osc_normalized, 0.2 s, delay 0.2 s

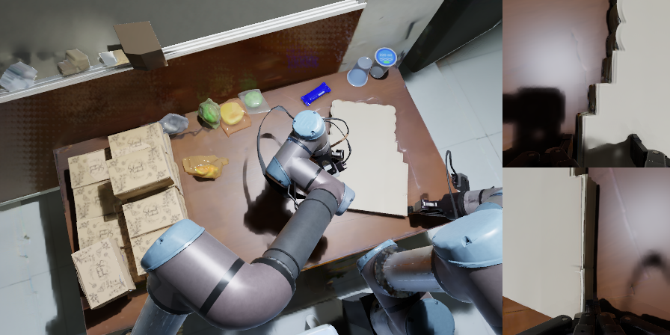R 272 -468 21, 23 53 -82, -33 -75 -58, 0. L 492 -262 22, -12 -28 -95, -39 -87 30, 64. Camera 215 66 1146, 28 -9 -95, -30 -96 0

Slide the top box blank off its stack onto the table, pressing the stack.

[0.000, 0.000, 0.000, 0.000, 0.000, 0.000, 1.00, 0.008, 0.018, 0.000, 0.000, 0.000, 0.000, -0.46]
